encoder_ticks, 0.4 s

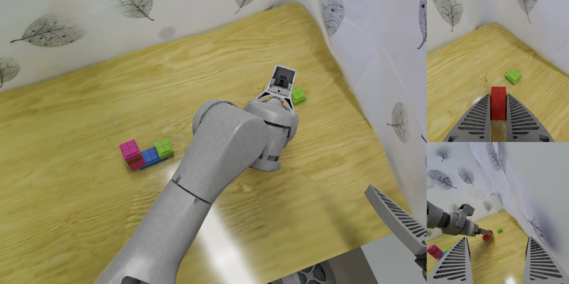R joints -159 18 7 -164 19 -13 17, 291 -253 220, 92 1 -39, -13 -94 -32, 119. L joints 33 3 49 -84 -65 69 41, 553 -160 44, 43 -33 -84, -60 -80 1, 31. Camera 234 78 831, 34 -11 -93, -30 -95 0
237,2256,2127,179,2259,1896,2244,119,2423,2082,2601,1094,1304,2834,2515,31

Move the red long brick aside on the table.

237,2256,2127,179,2259,1896,2244,119,2296,2234,2702,1075,1332,2810,2246,0
